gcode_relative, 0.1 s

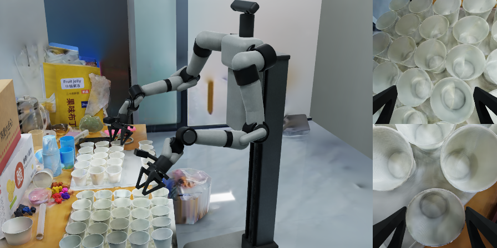R 534 -300 67, 36 23 -91, 53 -85 0, 67. L 565 293 123, 75 17 -64, 2 -97 -24, 87. Base. Camera 869 1553 832, -33 -88 -34, -94 35 0

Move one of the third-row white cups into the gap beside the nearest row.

T1 G91 G1 X0.3 Y1.0 Z0.7 A0.0 B0.0 C0.0 S64.3
T2 G91 G1 X0.0 Y0.0 Z0.0 A0.0 B0.0 C0.0 S88.1
